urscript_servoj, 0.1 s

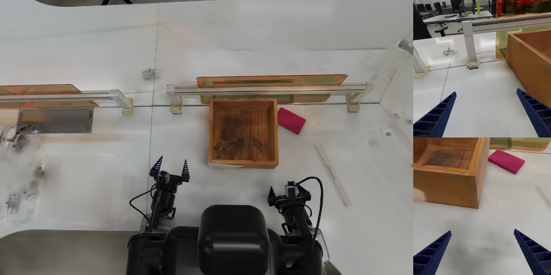R joints 45 -28 8 -142 -13 37 -84, 239 -257 110, 74 10 -66, 15 -99 1, 103. L joints 31 15 -12 -118 13 1 95, 349 217 136, 96 -14 -23, -15 -99 -1, 103. Camera 139 -10 1406, 24 6 -97, 1 -100 -6
servoj([0.7786, -0.4835, 0.1326, -2.4799, -0.2243, 0.6542, -1.4683]) # right
rq_move(0) # right
servoj([0.5418, 0.2697, -0.2073, -2.0548, 0.2336, 0.0141, 1.6634]) # left
rq_move(0) # left

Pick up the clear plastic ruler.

servoj([0.7409, -0.5994, 0.0427, -2.4699, -0.3407, 0.7416, -1.4340]) # right
rq_move(23) # right
